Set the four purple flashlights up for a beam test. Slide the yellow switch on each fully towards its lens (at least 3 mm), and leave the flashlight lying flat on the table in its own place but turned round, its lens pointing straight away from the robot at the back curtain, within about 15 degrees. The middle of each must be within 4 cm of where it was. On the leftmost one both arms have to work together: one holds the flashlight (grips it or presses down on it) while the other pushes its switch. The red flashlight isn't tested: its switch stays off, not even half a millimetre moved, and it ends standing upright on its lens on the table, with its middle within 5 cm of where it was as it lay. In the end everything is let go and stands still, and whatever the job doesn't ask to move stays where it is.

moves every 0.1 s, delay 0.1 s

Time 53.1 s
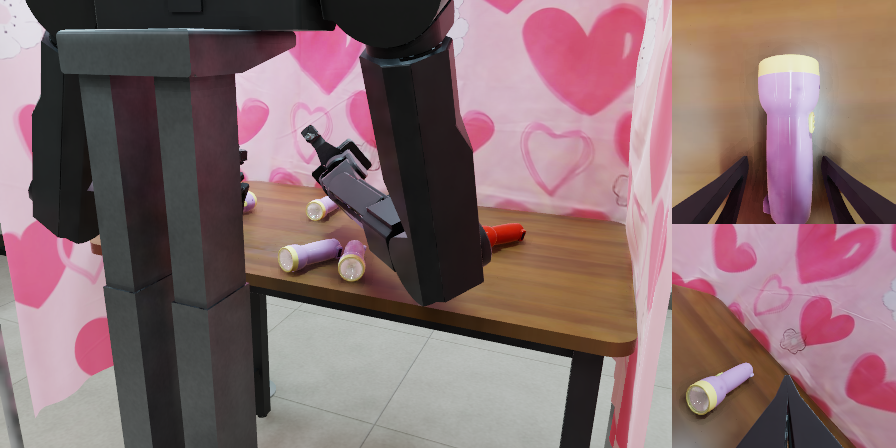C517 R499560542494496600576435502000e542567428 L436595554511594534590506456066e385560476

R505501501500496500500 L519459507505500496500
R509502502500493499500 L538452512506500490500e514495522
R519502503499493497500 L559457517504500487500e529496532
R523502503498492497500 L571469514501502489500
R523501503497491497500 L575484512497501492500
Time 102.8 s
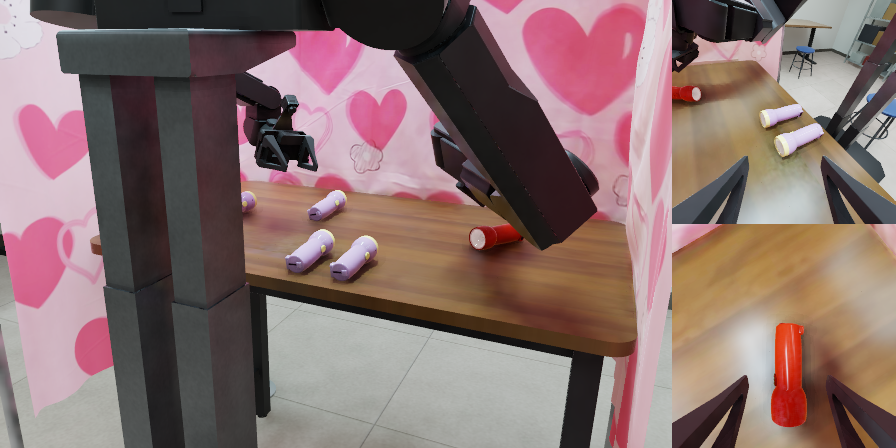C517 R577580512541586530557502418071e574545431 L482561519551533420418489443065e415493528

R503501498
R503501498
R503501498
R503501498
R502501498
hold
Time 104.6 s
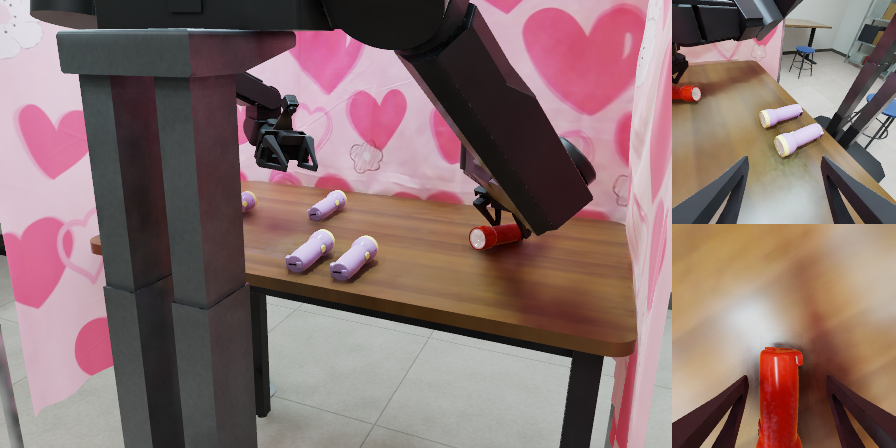C517 R585593516527595518558499418071e574542435 L482561519551533420418489443065e415493528

R498508504
R497505503
R495502503
R494501503
R494500504
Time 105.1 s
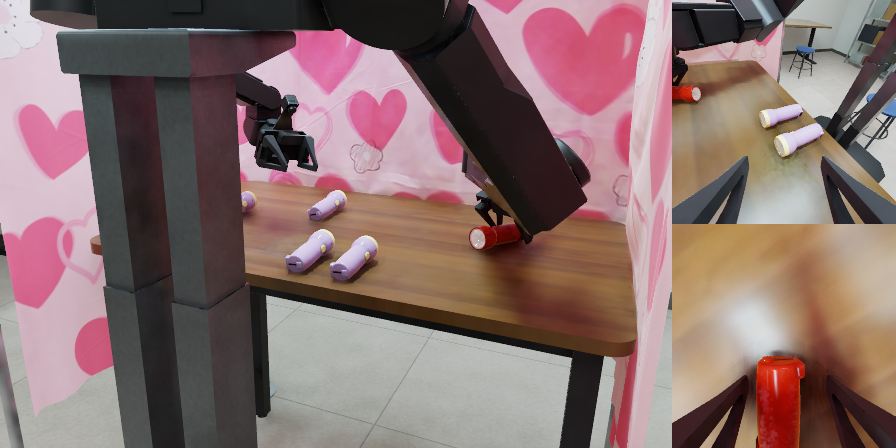C517 R586595516527595517557499418071e573543436 L482561519551533420418489443065e415493528

R494500504501499501460
R494500504501499501460
R495500502500500501462
R497499502500500501482
R499500501500500500485
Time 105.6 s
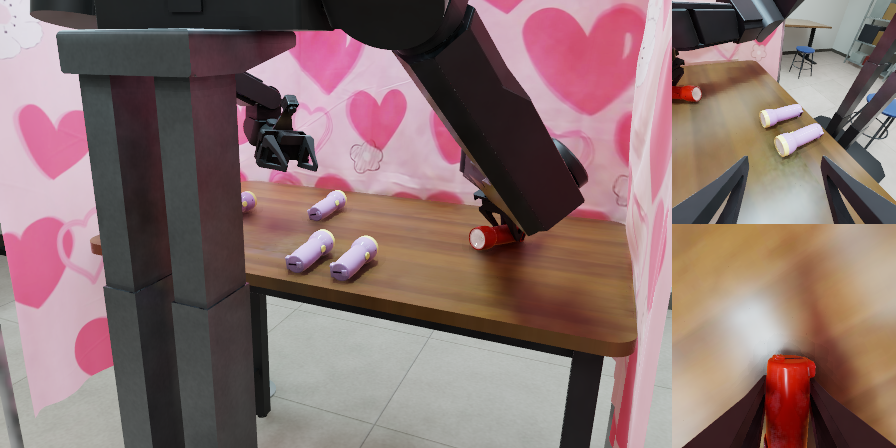C517 R585595517526595518557500418036e573543436 L482561519551533420418489443065e415493528

R499501500500500500485
R499501500500500500485
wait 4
R500492500501500499490
R501484500502500498490
R504472503507500492490
R507461507512500486490
R510459509516500482490e507498491
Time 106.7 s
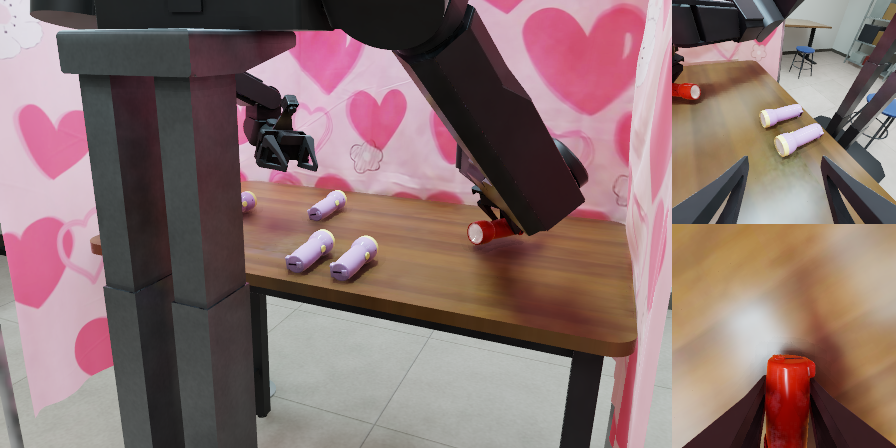C517 R585587518535591524555501416036e573544435 L482561519551533420418489443065e415493528

R511460510518500480490
R507467506519499478490
R504476502519499478490
R498486497518498479490
R494486499517496479490
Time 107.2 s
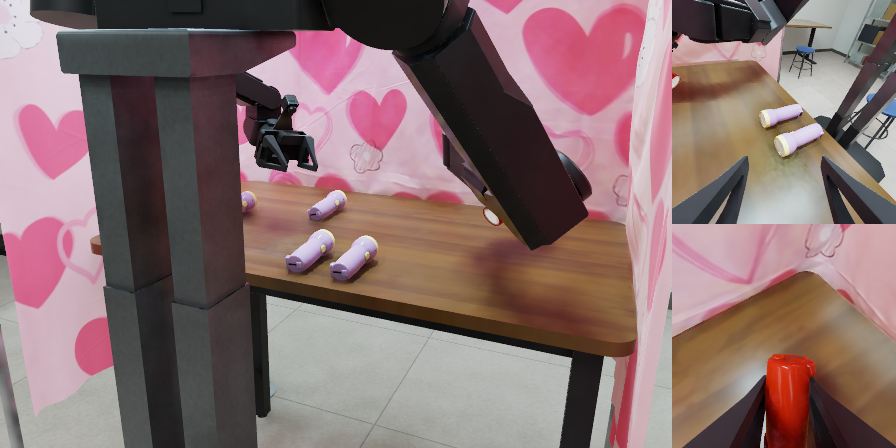C517 R592572522567556548556505417036e571549430 L482561519551533420418489443065e415493528

R489489498516495479490
R490490496515496479490
R489495493514497479490
R488497492514498479490e474524481
R489503492511499482490e474520485
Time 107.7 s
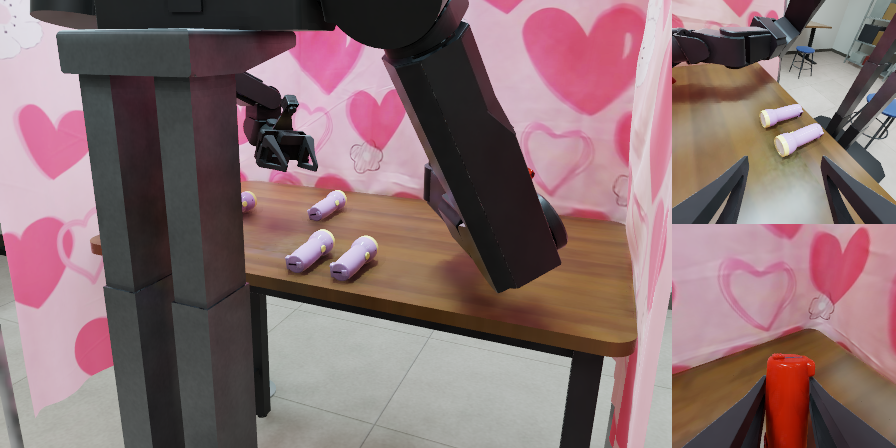C517 R587565521577508564564504423036e561560421 L482561519551533420418489443065e415493528

R493511491507501485490
R497512492504501489490
R500513495502501494490
R501509496
R501506498
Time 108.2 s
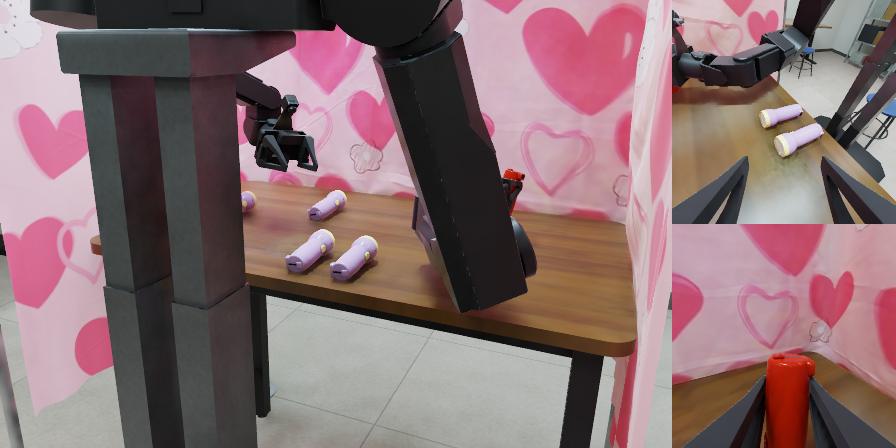C517 R584569519577490563564500423036e553566417 L482561519551533420418489443065e415493528

R501501498
R501501498
R501500498
R501500498
R501500498
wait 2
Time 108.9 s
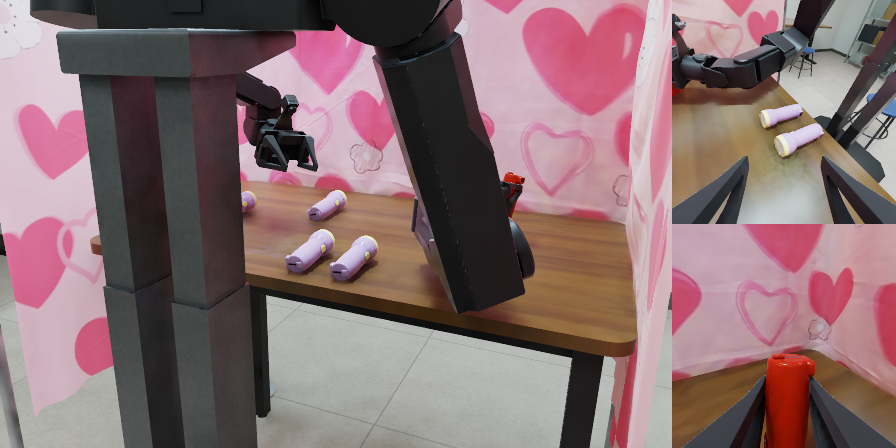C517 R584570519577490563564500423036e553566417 L482561519551533420418489443065e415493528

hold
hold
R500503500500500500509
R500506500
R501508500
R501511500
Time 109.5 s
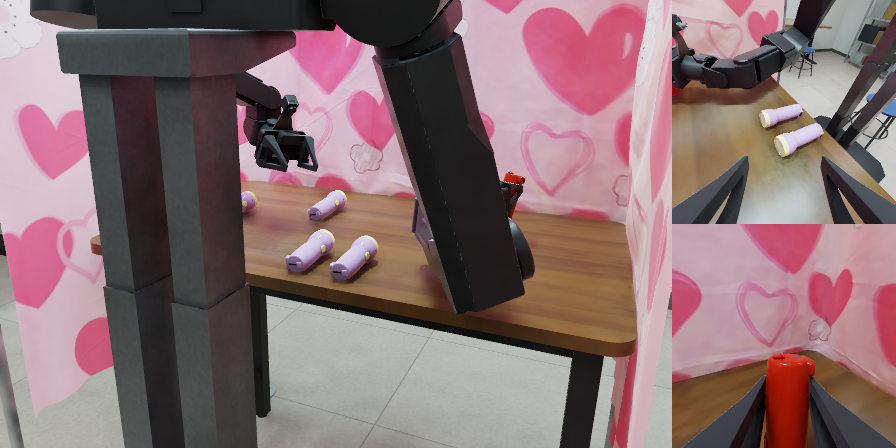C517 R585570519577489563564500423036e552566417 L482561519551533420418489443065e415493528

R499511500
R498511501
R498509501
R499508501
R498506499
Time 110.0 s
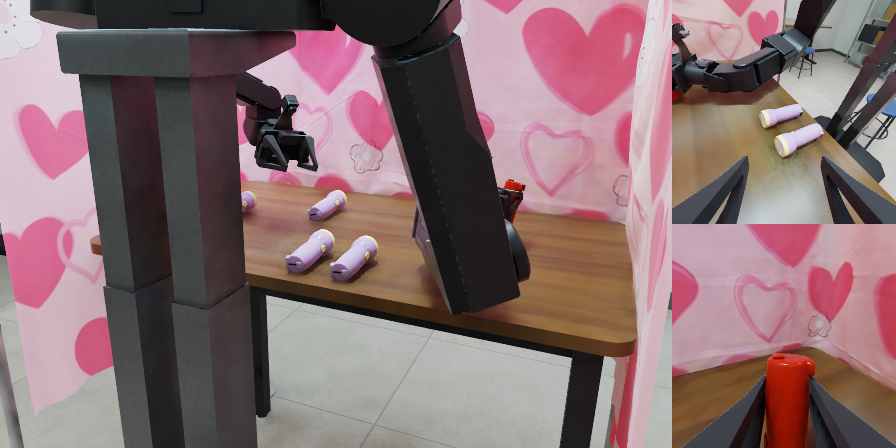C517 R585574519577489563564500423036e551567417 L482561519551533420418489443065e415493528

R496504498
R492504495
R489504494
R487505492
R486505492
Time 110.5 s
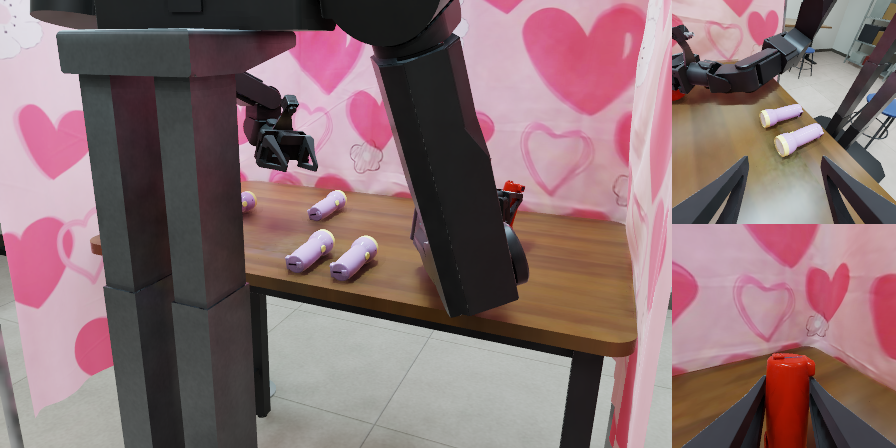C517 R584574516577488562563500422036e551567416 L482561519551533420418489443065e415493528

R487505494
R488504497
R491502499
R492500500
R493500500500499500539
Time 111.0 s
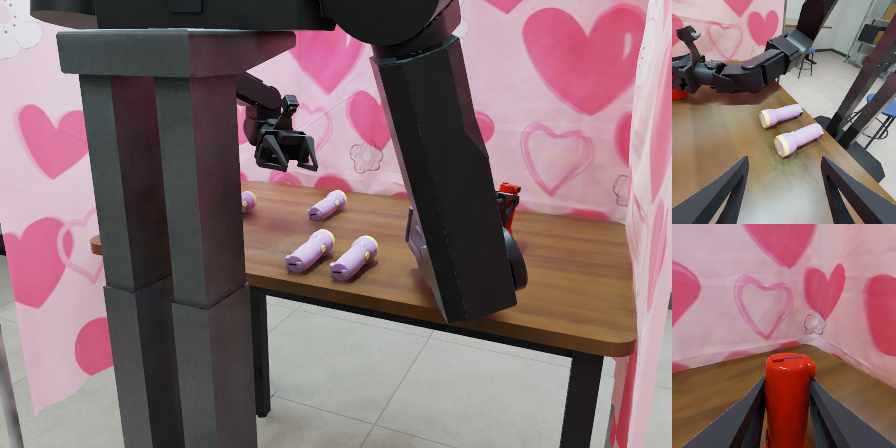C517 R582574514578489562562500422036e550568414 L482561519551533420418489443065e415493528

R494500500500499500539
R495500501500499500527
R495498502500499500508
R495498502
R495497502
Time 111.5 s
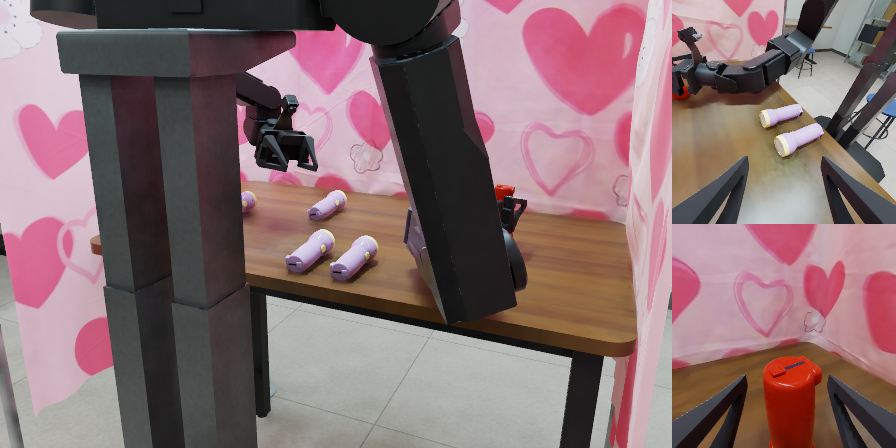C517 R581575514578490562563500422073e550568413 L482561519551533420418489443065e415493528

R497498502
R491496495
R484493489
R476489483
R474487480
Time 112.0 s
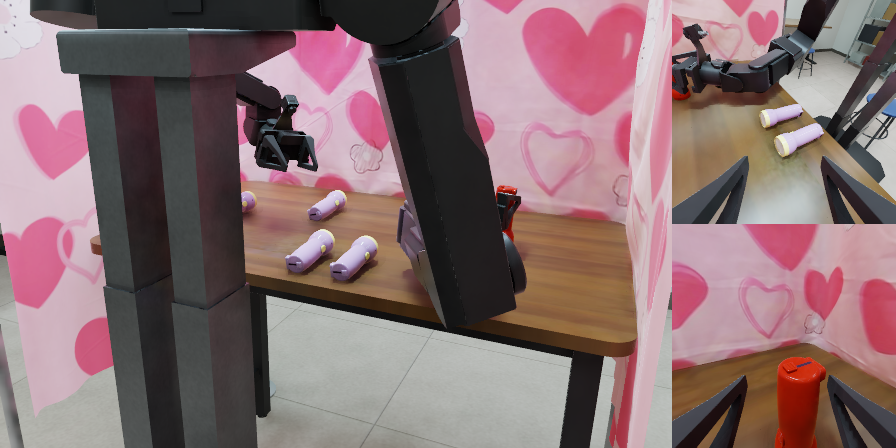C517 R575572511578490562562499422073e549569411 L482561519551533420418489443065e415493528

R477484484
R483483486
R493489492e500501492
R499496496e498501494
R502503497
